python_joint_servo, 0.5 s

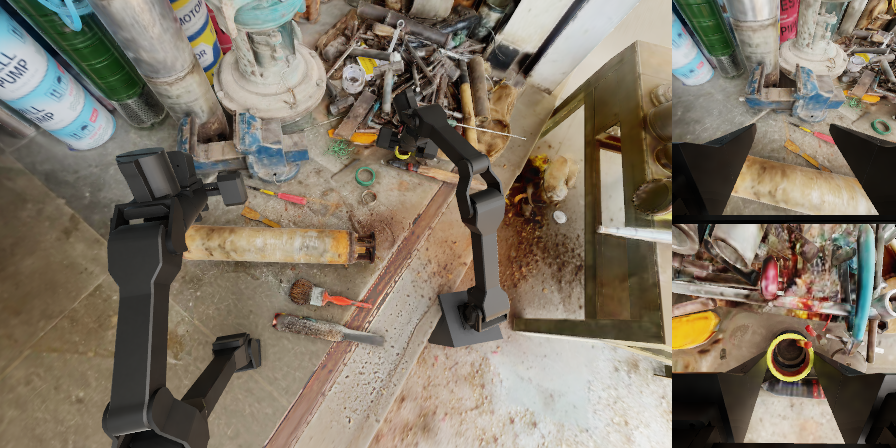R joints 11 141 126 -58 11 34, 542 -237 35, 31 -14 -94, -41 -91 0, 48. L joints 0 70 73 -43 0 0, 355 305 280, 77 0 -64, 0 -100 1, 86. Camera 37 90 766, 35 -8 -93, -15 -99 3
right.servo_j([0.187, 2.466, 2.198, -1.010, 0.199, 0.587])
right.gripper.move(0.048)
left.servo_j([0.000, 1.219, 1.279, -0.750, 0.002, -0.007])
left.gripper.move(0.086)

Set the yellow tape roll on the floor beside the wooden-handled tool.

right.servo_j([0.220, 2.483, 2.252, -1.054, 0.209, 0.621])
right.gripper.move(0.006)
